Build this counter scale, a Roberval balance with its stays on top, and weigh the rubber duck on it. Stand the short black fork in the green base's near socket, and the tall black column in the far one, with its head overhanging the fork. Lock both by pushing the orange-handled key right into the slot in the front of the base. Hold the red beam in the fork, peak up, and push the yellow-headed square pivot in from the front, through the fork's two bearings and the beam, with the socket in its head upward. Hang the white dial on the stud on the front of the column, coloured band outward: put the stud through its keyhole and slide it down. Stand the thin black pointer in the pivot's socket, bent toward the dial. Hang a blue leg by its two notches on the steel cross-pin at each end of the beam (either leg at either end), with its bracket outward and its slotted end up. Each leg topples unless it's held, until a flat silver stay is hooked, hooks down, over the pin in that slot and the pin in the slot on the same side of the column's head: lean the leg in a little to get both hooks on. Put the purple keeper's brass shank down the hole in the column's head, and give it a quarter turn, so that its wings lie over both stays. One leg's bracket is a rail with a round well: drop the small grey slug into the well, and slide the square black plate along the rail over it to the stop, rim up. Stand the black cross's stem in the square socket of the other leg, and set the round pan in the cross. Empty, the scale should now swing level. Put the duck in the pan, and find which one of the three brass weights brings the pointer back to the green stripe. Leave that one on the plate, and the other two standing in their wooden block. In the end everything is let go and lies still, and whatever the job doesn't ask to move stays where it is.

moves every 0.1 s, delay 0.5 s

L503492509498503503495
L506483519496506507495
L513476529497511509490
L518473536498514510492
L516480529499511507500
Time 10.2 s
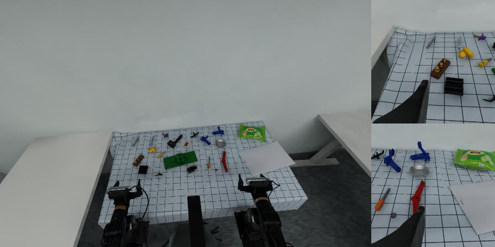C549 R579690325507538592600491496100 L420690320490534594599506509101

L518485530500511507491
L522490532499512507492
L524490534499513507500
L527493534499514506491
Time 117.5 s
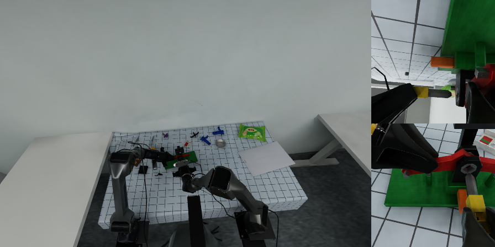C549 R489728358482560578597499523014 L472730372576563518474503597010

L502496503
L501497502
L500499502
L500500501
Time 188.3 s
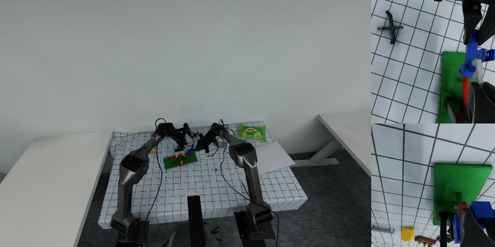C549 R514721383452587489524501403016 L496699382543589515530502405005

L500501496
L500500497
L500500497
L500501497
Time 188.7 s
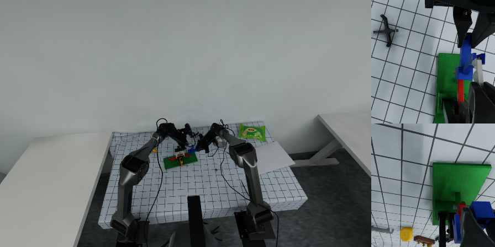C549 R514721383452587489524501403016 L497698380543589514528502404005

hold
hold
hold
hold
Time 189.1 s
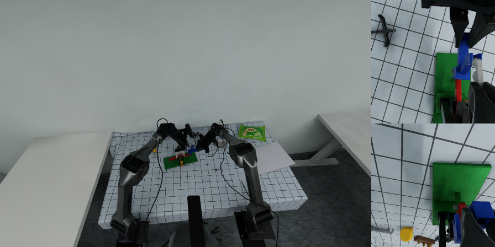C549 R514721383452587489524501403016 L497698380543589513527501404005

hold
hold
R501502500499500499490
R501503500498499499490
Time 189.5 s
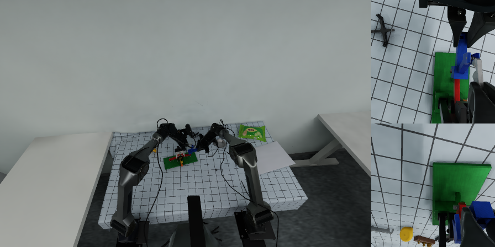C549 R514721383452587489525501403016 L497698379542590513527501404005

R501505499 L502502501
R501508499 L503505501501501500496
R502508499 L504506501
R502508499499500498490 L504508502502501499496
R502508500 L504509504
R502507500 L504509504
R502508501500500497490 L506509504502500499496
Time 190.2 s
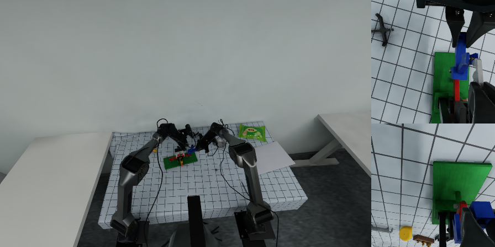C549 R514722383452587487525500403016 L498698379542590513527501404005

R502509501500500496490 L507511503502500499496
R501509501500500496490 L506511503
R501510502501500495490 L506512503502501499496
R501510502502501495490 L506512503
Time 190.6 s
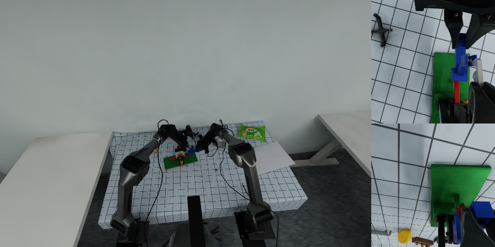C549 R514723382453587486525499403016 L498700379542590514527502404005

R502510502502501495490 L506512503
R502508503502501496490 L504510503
R503507502 L503507503
R503506502 L502505503
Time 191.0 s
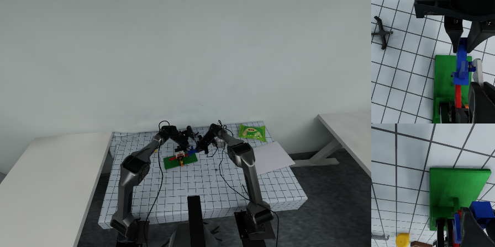C549 R514725382455588486526497403016 L499701379543589515527504404005

R503505502 L502505503
R503505502 L502505503
R503505502 L502505503
R502505501 L502504502
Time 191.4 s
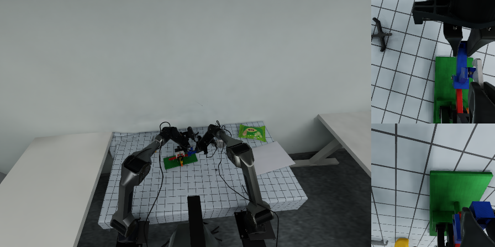C549 R513726382458590487526498403016 L500703379543589516526505404005

R502504500 L501502502
R501502499
hold
hold
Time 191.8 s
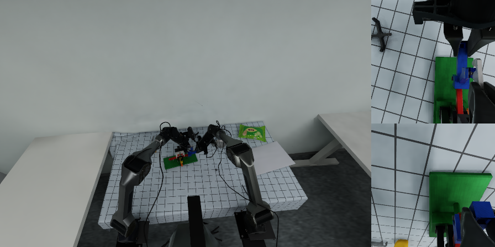C549 R514727382459590487526498403016 L500704379543589515526504403005

hold
hold
R500500500500500501490 L499502500
L499504500500500499496
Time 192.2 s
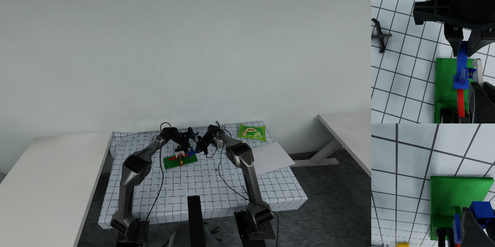C549 R514727382459590488525498403016 L501705380543589516526504403005

L499507500
L498509499498500500496
L497509499
L497509499498499501496
L496509499
L495509499498499501496
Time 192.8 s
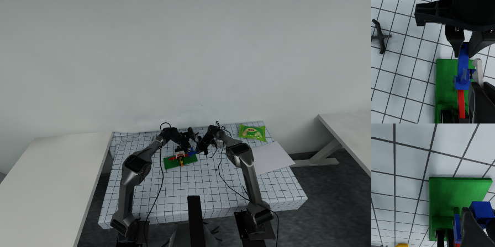C549 R514728382459590487525498403016 L501706380544588516525505403005

L495510499
L495510500
L494511499498499501496
L494513498
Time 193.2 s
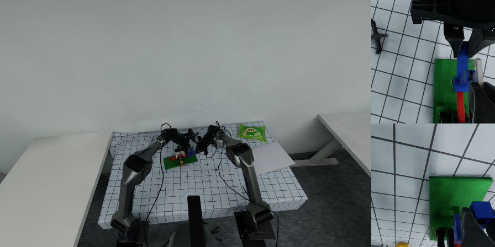C549 R514728382459590487525498403016 L501708379544589515525504403005

L494512498
R500498500 L495510498
R499498500 L498507499
R499498500 L499505499
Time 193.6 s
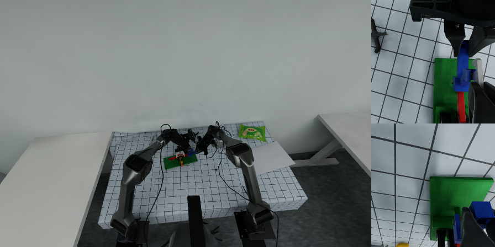C549 R514728382459590488525498403016 L501709380544589515526503403005

L499505499
L498505499
L499504499
L499504499
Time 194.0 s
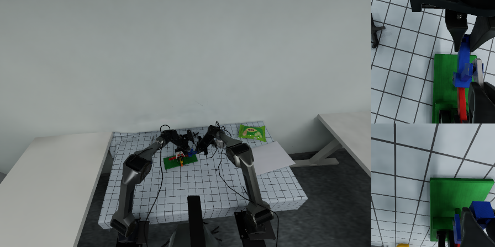C549 R514728382459590488525498403016 L500711379543589514526502404005

R500500500 L500500500500500500496
hold
hold
hold
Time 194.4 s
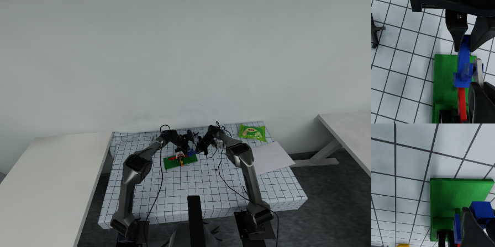C549 R514728382459590488525498403016 L500711379544589514526502404005

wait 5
L500500500500500500514
L500500500500500500511
L500499500500500500507
L501496500
L501496500
L501496500
R501502500500500501490 L500496500
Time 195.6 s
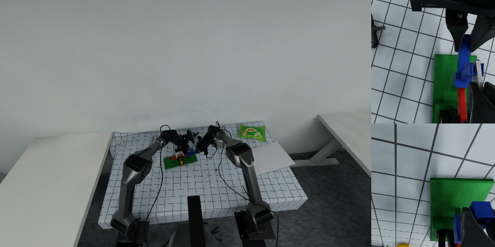C549 R514728382458590488525498403016 L499712379543589514527502404016

R501503500499500503490 L500496500
R500505500499500504490 L500496500
R501507500498500504490 L501497500
R501508499498501503490 L500497500
R501507498498501502490 L500497500
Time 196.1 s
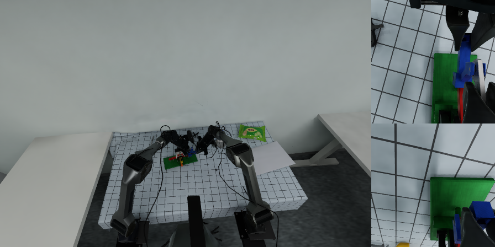C549 R514728382458590488525499403016 L499712379543589514527502404016

R501506498 L500498500
R501506498
R501506498
R501505498
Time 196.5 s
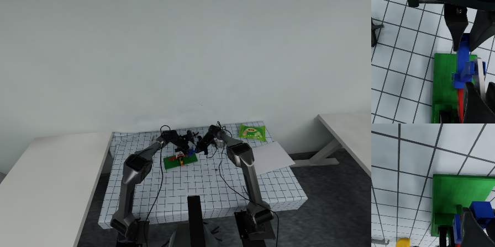C549 R513728383455588488526500404016 L499712379543589514527502404016

R501504500
R501503500
R501502500
hold
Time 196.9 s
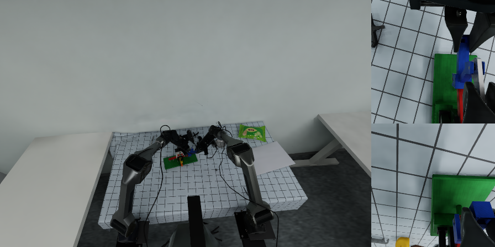C549 R513729382454588487526499403016 L500711379543589514527502404016

hold
hold
hold
hold
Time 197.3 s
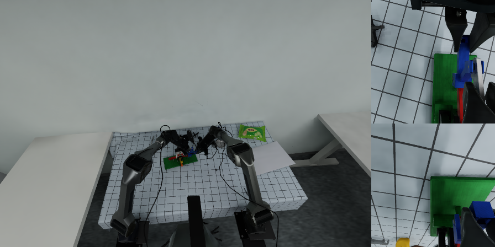C549 R514729382454588487525499403016 L500711379543589514527502404016

hold
R500500500500500500514
R500500500500500500513
R500500500500500500510
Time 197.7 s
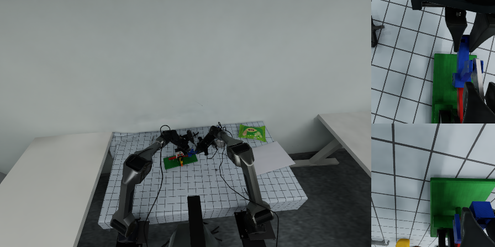C549 R514729382454588487525499403016 L500711379543589514527502404016

hold
hold
hold
R505491501 L496489499
R510482501 L492478498
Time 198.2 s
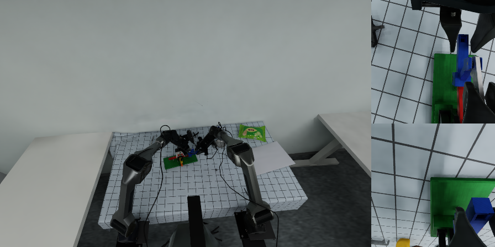C549 R514729382453588487525499403028 L500711379543589514527502404016

R514473499502501500500 L488473501501498500500
R516466498503501500500 L485474506501496500500
R517462492506502500500 L480483517501491500500
R516460486509503500500 L477491525501487501500
R512472490507502500500 L482497520501489501500
